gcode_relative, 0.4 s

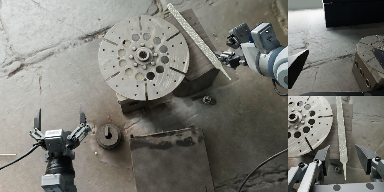R 461 -264 355, 54 19 -82, 32 -95 -1, 45. L 419 199 395, 95 -17 -25, -18 -98 -1, 101. Camera 141 58 1331, 25 -7 -97, -28 -96 0

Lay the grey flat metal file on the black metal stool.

T1 G91 G1 X34.0 Y13.4 Z-12.6 A-1.7 B5.0 C0.7 S44.9
